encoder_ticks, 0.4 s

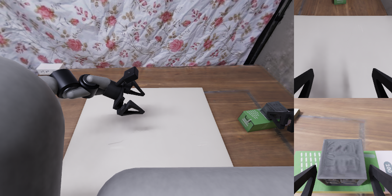R joints -22 100 -63 -101 79 -30 -14, 424 -472 95, 85 15 -50, 17 -99 -1, 75. L joints -50 71 -66 -114 40 -4 -48, 419 79 169, -1 -84 -55, -100 1 0, 84. Torso joints 699. Base. Camera 62 61 557, 70 0 -72, -1 -100 0
1801,3187,1337,902,2945,1709,1885,75,1479,2859,1299,750,2501,2006,1500,84,699,0,0,2048

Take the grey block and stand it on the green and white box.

1768,3283,1281,833,2968,1687,1853,83,1479,2859,1299,750,2501,2006,1500,85,699,0,0,2049
